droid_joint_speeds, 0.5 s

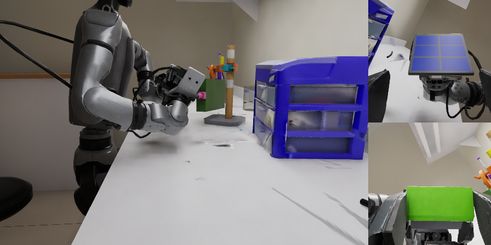R joints -2 -30 26 -9 74 -6 63, 197 -34 180, 27 76 59, 88 6 -48, 54. L joints -51 74 -113 -20 -95 -61 -47, 183 44 152, 27 -91 32, -87 -9 49, 74. Camera 85 -795 208, 14 97 -21, 99 -14 0

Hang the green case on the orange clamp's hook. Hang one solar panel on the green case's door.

[0.00, 0.00, 0.00, 0.00, 0.00, 0.00, 0.00, 0.84, 0.01, -0.01, 0.03, 0.01, 0.01, 0.01, -0.01, 0.06]
